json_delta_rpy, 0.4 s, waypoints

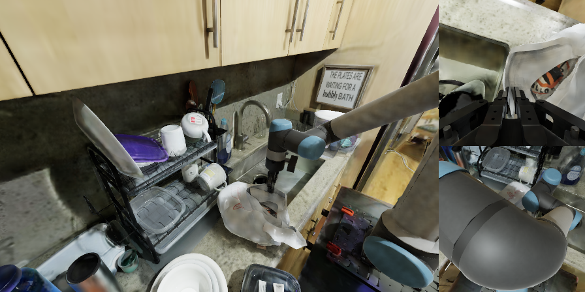R 418 40 243, -5 9 -99, -21 97 10, 8. Camera 207 602 800, 57 -64 -51, -75 -66 -3

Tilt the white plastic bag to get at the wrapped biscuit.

{"arm": {"position": {"x": -4.3, "y": 8.3, "z": -0.8}, "rotation": {"roll": -5.1, "pitch": -2.9, "yaw": 0.1}, "grip": 0.01}}
